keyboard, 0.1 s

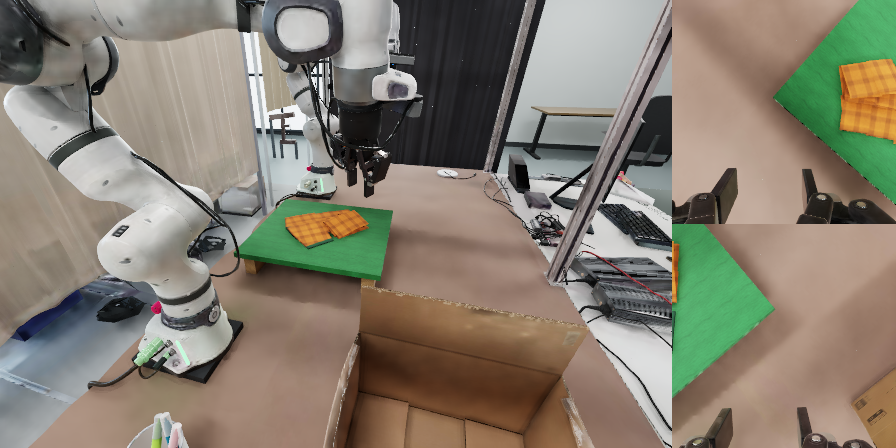R 50 218 547, 6 98 18, 60 11 -79, 49. L 197 152 1204, 3 97 -23, -89 -8 -45, 50. Camera 649, 0 49 87, 100 0 0

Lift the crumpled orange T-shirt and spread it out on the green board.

R> a7 f2 w8 q2 x5 L> a10 f3 s4 e2 x5
